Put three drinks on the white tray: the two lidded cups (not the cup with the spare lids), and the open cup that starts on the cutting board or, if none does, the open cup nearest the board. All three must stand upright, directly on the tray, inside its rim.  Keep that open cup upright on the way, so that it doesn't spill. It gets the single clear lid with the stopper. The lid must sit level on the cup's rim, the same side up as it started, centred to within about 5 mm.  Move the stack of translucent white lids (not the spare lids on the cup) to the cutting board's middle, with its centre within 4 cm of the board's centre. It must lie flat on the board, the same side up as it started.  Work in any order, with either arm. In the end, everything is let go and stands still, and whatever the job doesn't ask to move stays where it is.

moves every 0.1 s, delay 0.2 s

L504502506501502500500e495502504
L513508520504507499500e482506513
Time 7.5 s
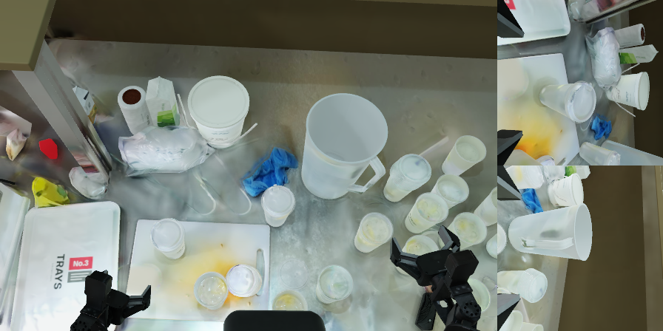C564 R595747337477526594597499524107e583774220 L433785315527560576595496469107e435751193

L524516533507512498500e469510524
L531523536508514498500e463510531
L531524529506513499500e466507530
L522519516503509499500e477504522
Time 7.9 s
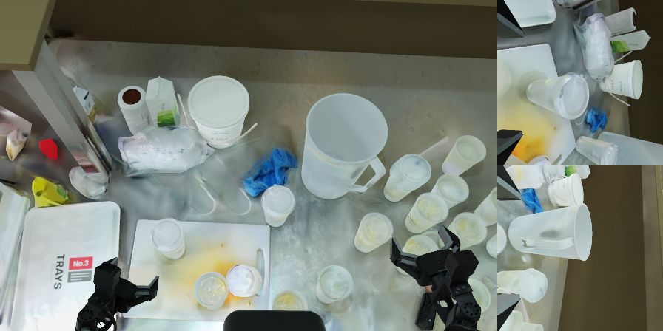C564 R595747337477526594597499524107e583774220 L440789326538552577590499456107e426754199

L510509506501504500500e490502510
L502504501
hold
hold
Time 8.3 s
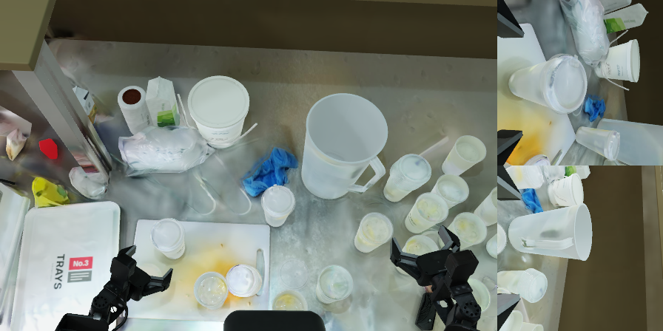C564 R595747337477526594597499524107e583774220 L446794330544550575586500449107e419756205

hold
L504503507
L508505513
L513507519
L515508522
L514507520
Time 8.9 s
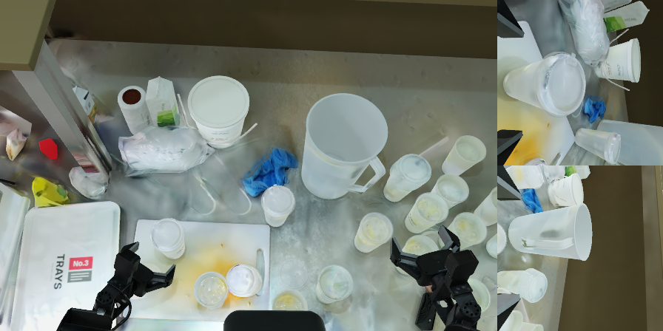C564 R595747337477526594597499524107e583774220 L448795334544550575586500449107e418758208

L511506516
L507505511
L505503508
L503502504500500500460
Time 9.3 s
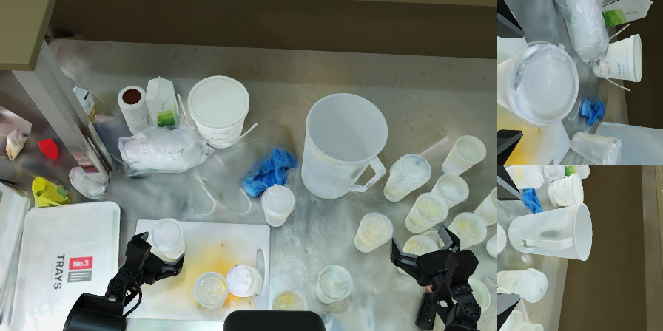C564 R595747337477526594597499524107e583774220 L452798341544550575586500449107e418763216

L501501501500500500460
L500501500500500500460
L500500500500500500460
L500500500500500500460
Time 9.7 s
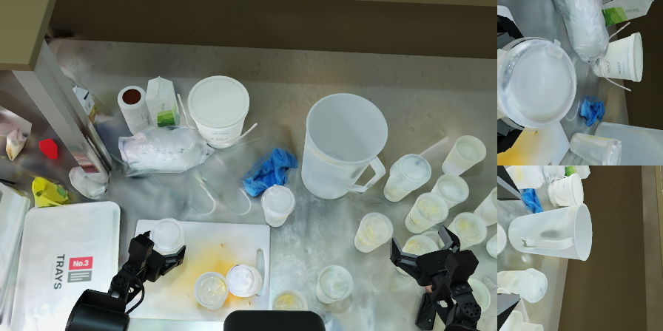C564 R595747337477526594597499524107e583774220 L453799343544550575586500449077e418764218

L500500500500500500460
L500500500500500500460
L498495501
L497490501
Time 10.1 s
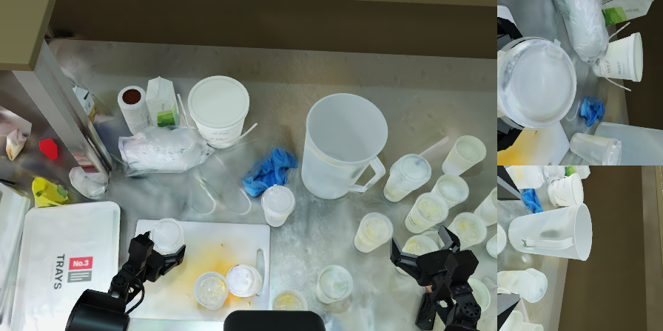C564 R595747337477526594597499524107e583774220 L453799343544550575586500449077e418764218

L489480506500496500490
L483471510501494500490
L475464516503491500490
L470464519503489500490
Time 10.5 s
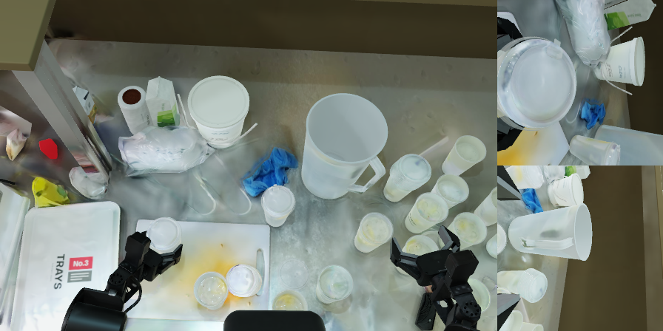C564 R595747337477526594597499524107e583774220 L449794344541552575588499453077e418764219

L472468517502490500490
L477472515502492500490
L488482509502496500490
L497490505
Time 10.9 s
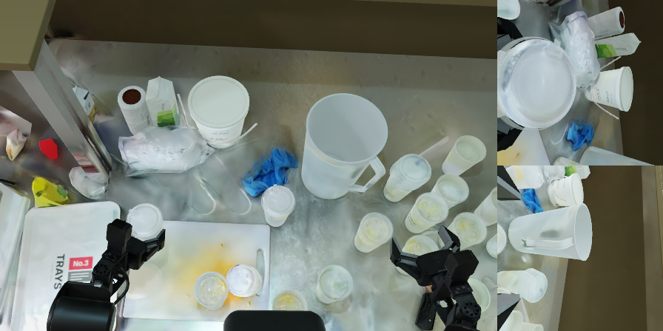C564 R595747337477526594597499524107e583774220 L439785348531552580593499464077e419767223

L501495501
L501496501
L501496501
L501496501
L501496501
L501496501
L500497501
L500498501
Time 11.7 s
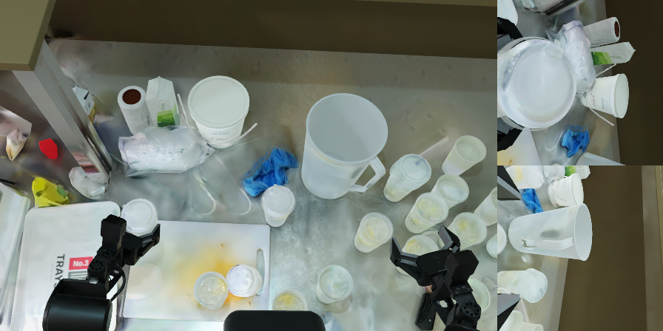C564 R595747337477526594597499524107e583774220 L437782350529551581594499466077e419768225

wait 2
L491501504501497500490e499500501
L465507514501489501490e497500504
L430516523500479501490e494500509
L401520526500471501490e492499513
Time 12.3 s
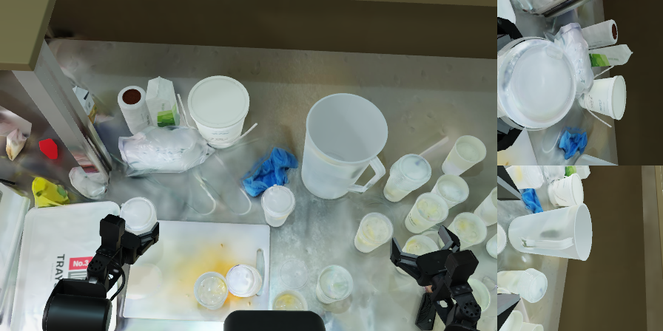C564 R595747337477526594597499524107e583774220 L434782351526550583595500470077e419768226

L383521520500465501490e491499514
L377520509500463500490e491498515
L385518497500466499490e491498513
L406514489500472499490e493498511
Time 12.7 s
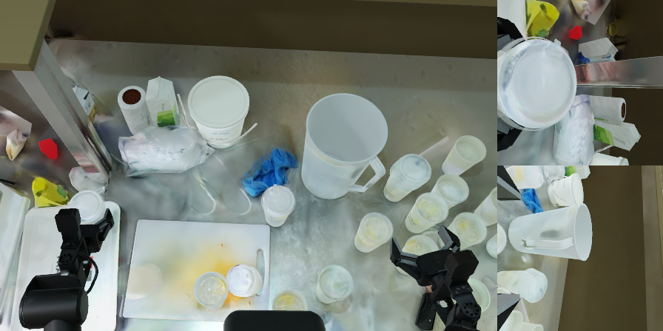C564 R595747337477526594597499524107e583774220 L394791358489550586599501513077e416767230

L441508490500482500490e496499507
L476502496500492500490e498499503
L495499500
hold
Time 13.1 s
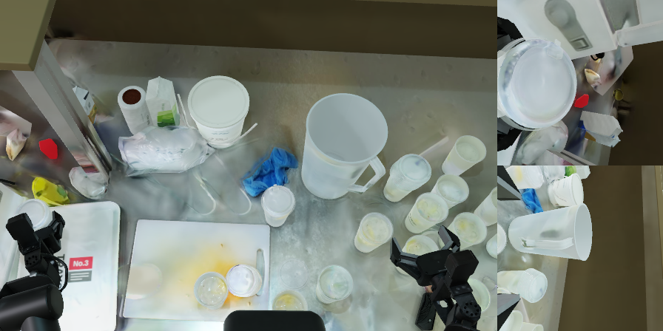C564 R595747337477526594597499524107e583774220 L362796354461550577589500546077e414767233

hold
hold
L499503500
L499507500
L501509500
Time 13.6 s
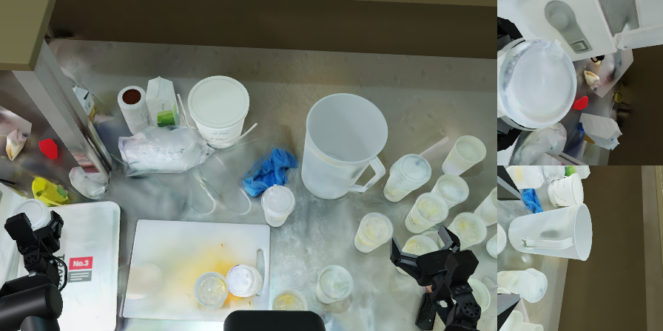C564 R595747337477526594597499524107e583774220 L362796354460550577589500546077e413767233

L501508500
L501507500
L501505500
L501505500
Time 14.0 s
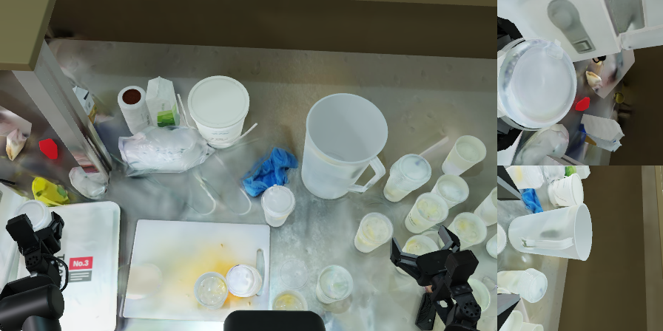C564 R595747337477526594597499524107e583774220 L362798354460550577589500546077e414767233

L501505500
L501506500
L501504500
L501503499
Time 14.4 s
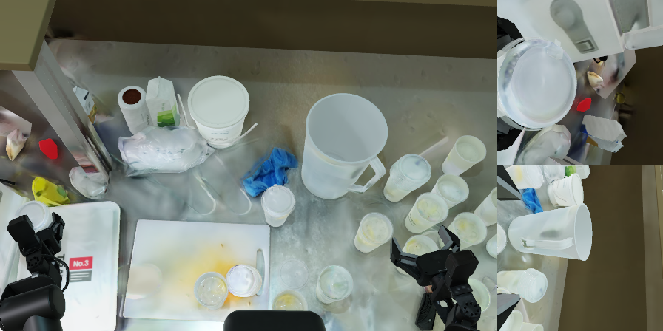C564 R595747337477526594597499524107e583774220 L362800354460550577589500546077e414767233

L501503499
L501503499
L501503499
L501503499
L501503499
L501502499
L501502499
L501502499
L501502499
L501502499
L501502500
hold
L500501500500501500530
L501501500500501500530
L500502499499500500527
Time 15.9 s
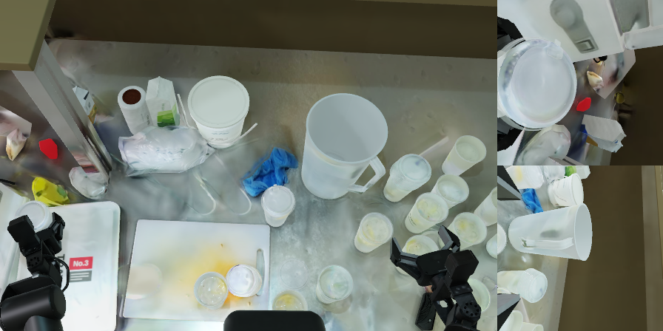C564 R595747337477526594597499524107e583774220 L362800354460549577589500546079e414767233

L500501499499500500511
hold
hold
hold
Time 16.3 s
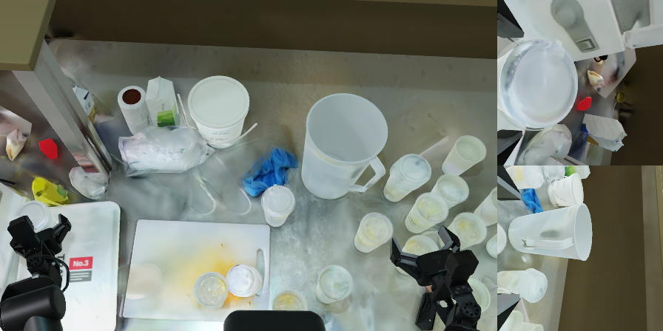C564 R595747337477526594597499524107e583774220 L362800354461550577589500545107e414767233

hold
L504494493
L509487487
L519476480500504500500
L529469476500508500500
L534465476500510501500
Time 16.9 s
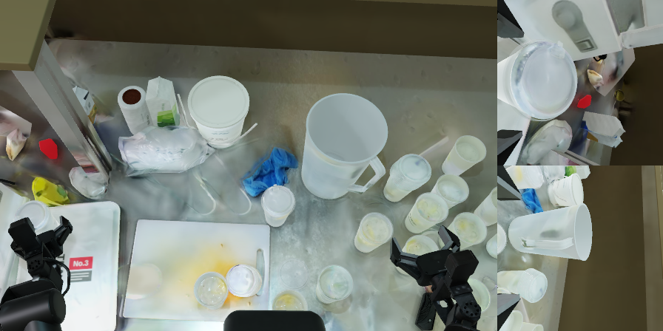C564 R595747337477526594597499524107e583774220 L367795350463550578590499543107e415766228

L537465478500511501500
L533470483500510501500
L528475487500509501500
L515487493500505500500
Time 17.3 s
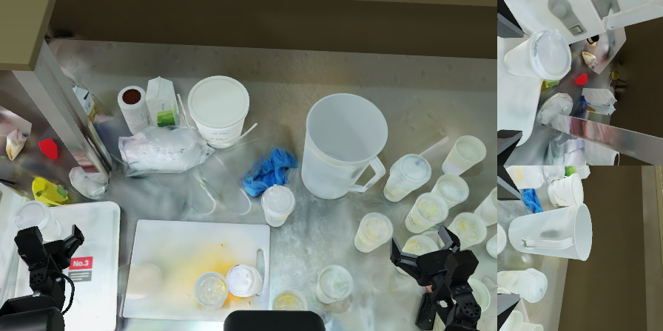C564 R595747337477526594597499524107e583774220 L382781342475550583596500529107e415762218

L503495497
hold
hold
L502502502500501499500e501501501
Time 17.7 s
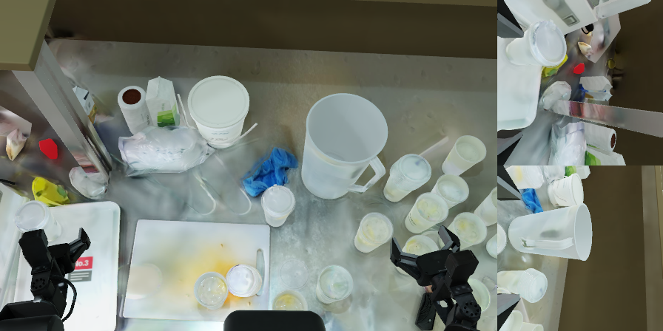C564 R595747337477526594597499524107e583774220 L386778341479550584597500524107e415760216

L511505509501504497500e502504505
L523509519503507496500e503509512
L537512529504511494500e504513519
L551515536504515492500e505516526
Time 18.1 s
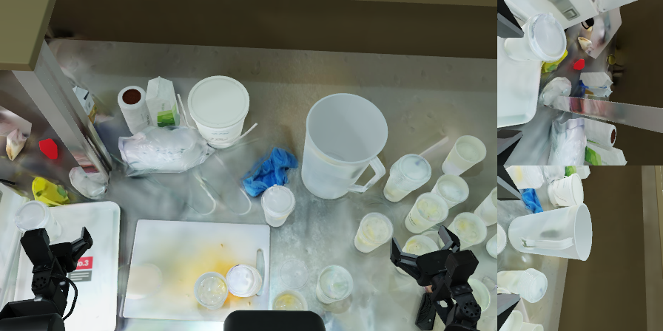C564 R595747337477526594597499524107e583774220 L390779344485549586598497519107e415762219

L564514541504518491500e506517533
L576511543505522491500e507517538
L587508542506525492500e508516541
L596506538505528494500e509514545
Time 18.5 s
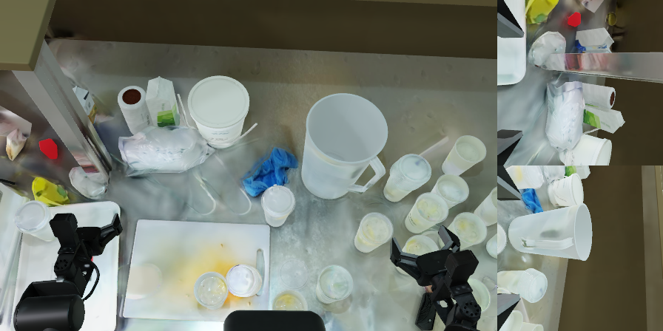C564 R595747337477526594597499524107e583774220 L410784358509544589599487497107e417767228

L604503532505531496500e510511548
L606500524506532498500e510508549
L605501512505533501500e510504548
L600502502505534504500e510501547
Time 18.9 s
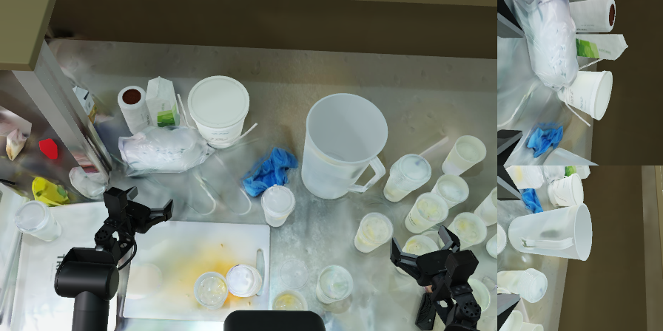C564 R595747337477526594597499524107e583774220 L454787375552535578585482451107e420772248

L592503494505533506500e510498545
L581508486504531507500e509495542
L568511481503530509500e508493538
L553514479502527510500e507492534
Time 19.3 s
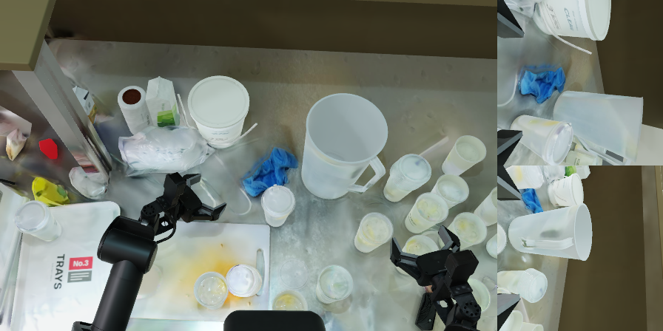C564 R595747337477526594597499524107e583774220 L488788374578535552559490420107e423773263

L540513481502522510500e506492529
L528513484502518509500e504492522
L518510488502514507500e503494517
L509507493501508505500e501496510
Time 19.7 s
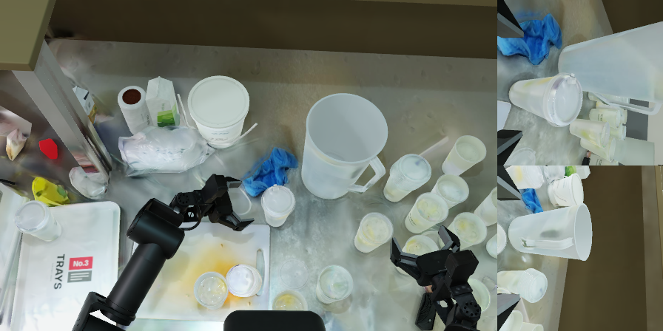C564 R595747337477526594597499524107e583774220 L508793366586545523527498404107e426770275

L503503498500503502500e500498504
hold
hold
hold
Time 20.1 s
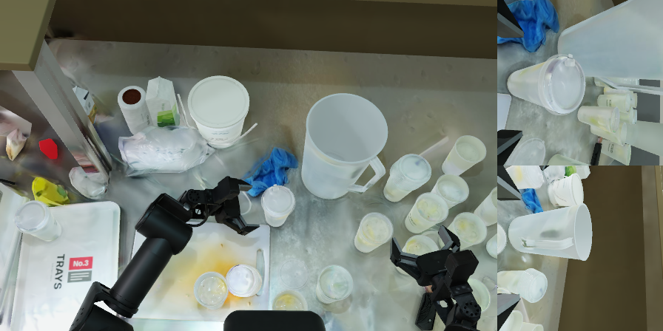C564 R595747337477526594597499524107e583774220 L512796364586550515517500402107e426768280

hold
L507503500
L515506500
L523508501
L526510503
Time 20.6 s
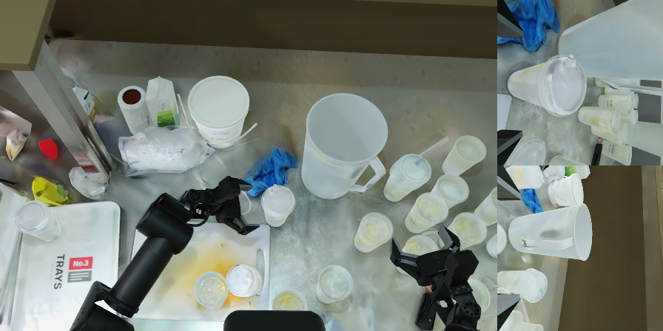C564 R595747337477526594597499524107e583774220 L513797364585550515517500402107e427769280

L524509503
L520507502
L514504502
L510503501
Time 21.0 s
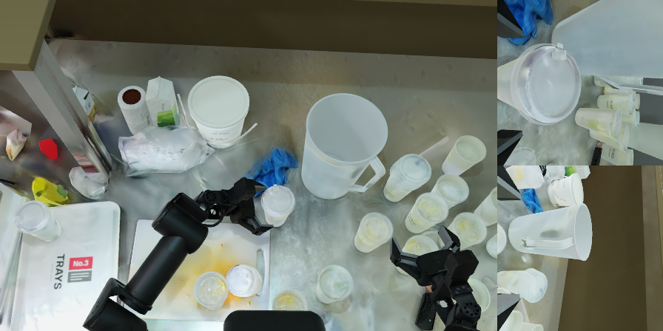C564 R595747337477526594597499524107e583774220 L523800365585550515517500402107e434770283

L504501501501499500460
L502500501500499500460
L501500500500500500460
L501500500500500500460
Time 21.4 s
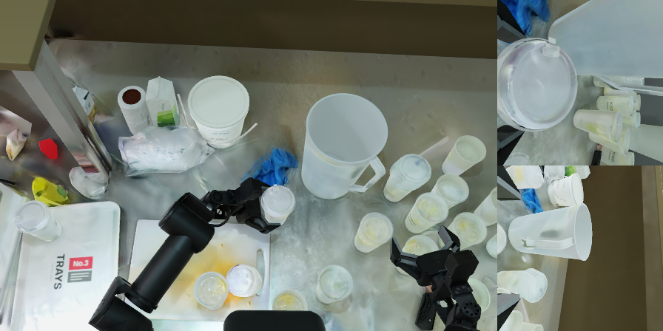C564 R595747337477526594597499524107e583774220 L525801366585550515518500402090e436770283

L500500500500500500460
L500499500500500500460
L500499500500500500460
L497494499
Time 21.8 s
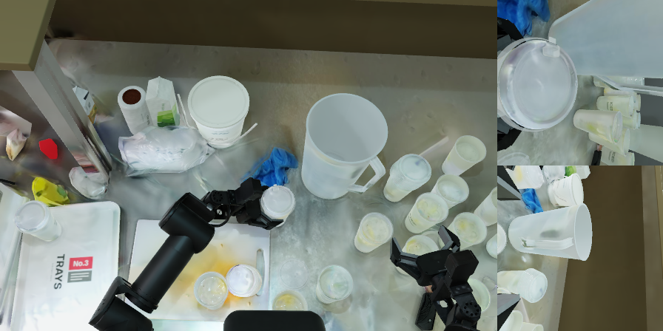C564 R595747337477526594597499524107e583774220 L526801366585550515518500402077e436770283

L494488498500498500490
L485477495501494500490
L477469491501492499490
L469464488501490499490
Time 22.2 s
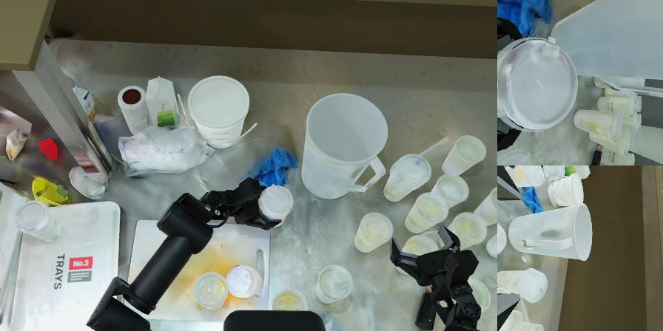C564 R595747337477526594597499524107e583774220 L523799365584551517520499402077e434770282

L465462487501488499490
L464461486502487499490
L463462486502487499490
L462462486502487499490e483499475
